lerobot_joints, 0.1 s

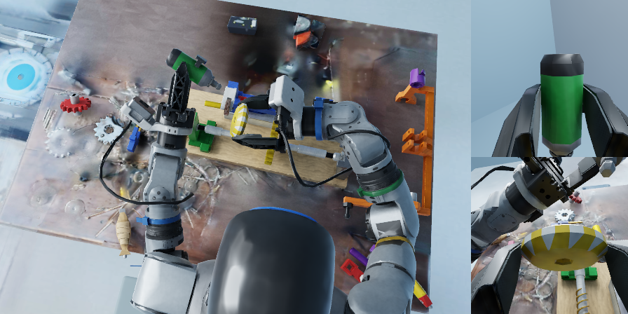R joints -61 -20 22 3 38 47 56, 283 84 177, -7 96 -26, 99 3 -15, 64. L joints -12 10 19 -26 -94 14 -2, 333 189 232, 85 -4 52, -52 -13 85, 31. Camera -1 41 859, 31 6 -95, 19 -98 0
{"right_j1.pos": -60.9, "right_j2.pos": -20.3, "right_j3.pos": 21.5, "right_j4.pos": 2.6, "right_j5.pos": 37.6, "right_j6.pos": 47.5, "right_j7.pos": 55.7, "right_grip.pos": 78, "left_j1.pos": -11.5, "left_j2.pos": 9.7, "left_j3.pos": 19.5, "left_j4.pos": -25.5, "left_j5.pos": -94.0, "left_j6.pos": 14.1, "left_j7.pos": -1.6, "left_grip.pos": 37}

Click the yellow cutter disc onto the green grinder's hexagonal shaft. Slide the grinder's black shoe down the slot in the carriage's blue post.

{"right_j1.pos": -60.8, "right_j2.pos": -19.0, "right_j3.pos": 18.1, "right_j4.pos": 3.7, "right_j5.pos": 40.9, "right_j6.pos": 51.5, "right_j7.pos": 53.7, "right_grip.pos": 61, "left_j1.pos": -12.2, "left_j2.pos": 8.0, "left_j3.pos": 20.4, "left_j4.pos": -26.0, "left_j5.pos": -93.5, "left_j6.pos": 16.3, "left_j7.pos": -1.3, "left_grip.pos": 19}
